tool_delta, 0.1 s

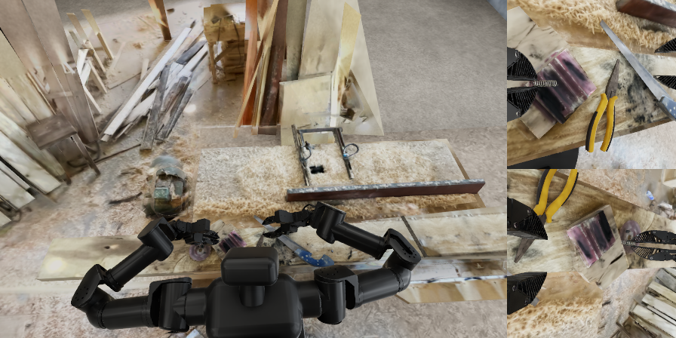R 25 1203 491, -72 69 8, -6 -17 98, 39. L -202 1226 453, 57 81 10, 4 9 -99, 7. Camera 1317, -2 83 56, 100 3 0

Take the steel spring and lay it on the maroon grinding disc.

R490501485500500500501 L470509481498495498493
